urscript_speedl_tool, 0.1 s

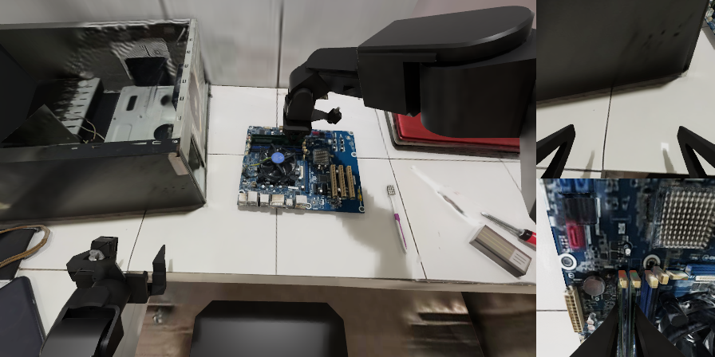R 78 503 441, -1 100 1, -4 1 -100, 13. L -251 469 125, -8 51 86, 99 17 -1, 99. Base. Camera 554, 1 85 52, 100 -2 0

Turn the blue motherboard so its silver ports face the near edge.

speedl(in_tool([-0.004, 0.001, 0.017, -0.04, -0.03, -0.05]), a=5) # right
rq_move(255) # right
speedl(in_tool([0.000, 0.000, 0.000, 0.00, 0.00, 0.00]), a=5) # left
rq_move(2) # left
set_base([0.000, 0.000, 0.00])
